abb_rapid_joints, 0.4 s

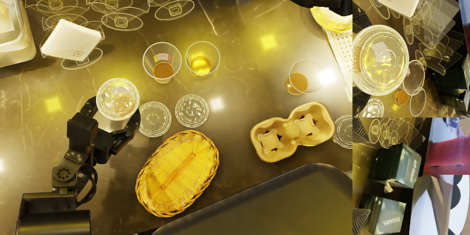R joints 0 -17 -19 -137 9 75 45, 485 -347 280, 80 18 -57, 23 -97 2, 103. L joints 28 19 -6 -131 -4 35 -29, 358 109 123, 63 -53 -57, -64 -77 0, 82. Camera 166 29 902, 15 -5 -99, -30 -95 0
T_ROB_R: MoveAbsJ [0.3,-17.1,-19.2,-137.4,8.7,74.8,44.6], vmax, fine, tool0;
T_ROB_R: g_MoveTo 103.0;
T_ROB_L: MoveAbsJ [28.1,18.6,-5.6,-131.4,-3.9,35.2,-29.0], vmax, fine, tool0;
T_ROB_L: g_MoveTo 82.3;

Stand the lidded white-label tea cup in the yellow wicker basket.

T_ROB_L: MoveAbsJ [51.5,20.3,-6.2,-140.3,-6.6,23.0,-21.6], vmax, fine, tool0;
T_ROB_L: g_MoveTo 71.0;
